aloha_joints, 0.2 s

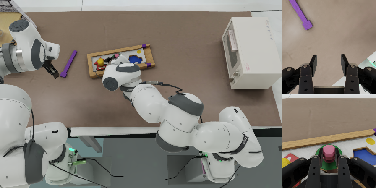R joints 103 50 -59 -109 -31 164 96, 514 118 62, 81 1 -58, 0 -100 -1, 28. L joints 7 -44 -13 -151 -11 109 54, 330 410 208, 1 0 -100, -73 -69 0, 49. Camera -241 -13 1200, 42 0 -91, -1 -100 0
[0.130, -0.766, -0.230, -2.641, -0.189, 1.909, 0.939, 0.56, 1.798, 0.868, -1.032, -1.896, -0.544, 2.855, 1.683, 0.32]

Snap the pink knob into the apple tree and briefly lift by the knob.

[0.130, -0.766, -0.230, -2.641, -0.189, 1.909, 0.939, 0.56, 1.794, 0.895, -1.044, -1.919, -0.563, 2.946, 1.694, 0.00]
